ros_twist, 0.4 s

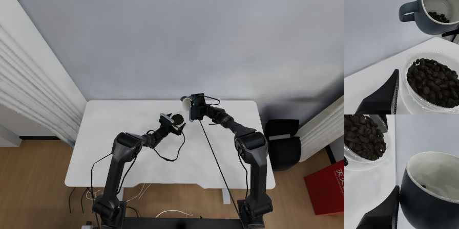R 536 -83 244, 69 48 -54, 62 -1 78, 93. L 475 7 170, 72 -64 -27, -65 -76 4, 97. Camera -90 18 1178, 51 2 -86, -1 -100 -2

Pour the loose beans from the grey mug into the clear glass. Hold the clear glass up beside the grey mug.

right_twist: {linear: {x: -0.001, y: 0.000, z: 0.000}, angular: {x: 0.01, y: 0.01, z: 0.00}}
right_gripper: {position: 0.051}
left_twist: {linear: {x: 0.001, y: 0.001, z: -0.001}, angular: {x: 0.00, y: 0.00, z: 0.00}}
left_gripper: {position: 0.056}
